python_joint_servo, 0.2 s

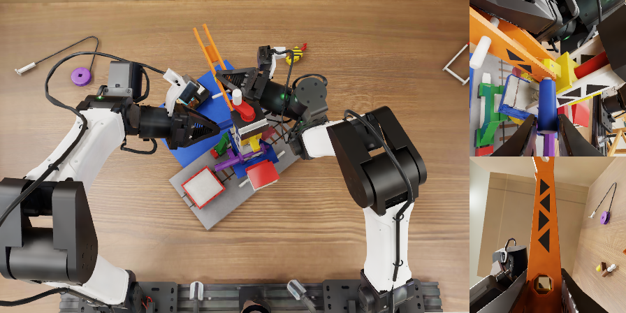R joints 21 128 58 80 -48 90, 430 52 180, 35 93 12, 16 6 -98, 22. L joints -4 100 62 -36 66 27, 324 72 170, 5 -92 -38, -69 -31 66, 14. Camera 29 21 890, 31 1 -95, -1 -100 -1
right.servo_j([0.373, 2.231, 1.016, 1.392, -0.841, 1.570])
right.gripper.move(0.022)
left.servo_j([-0.075, 1.739, 1.085, -0.636, 1.151, 0.473])
left.gripper.move(0.014)

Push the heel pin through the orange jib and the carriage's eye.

right.servo_j([0.380, 2.236, 1.015, 1.407, -0.857, 1.569])
right.gripper.move(0.000)
left.servo_j([-0.060, 1.838, 1.176, -0.782, 1.242, 0.459])
left.gripper.move(0.000)
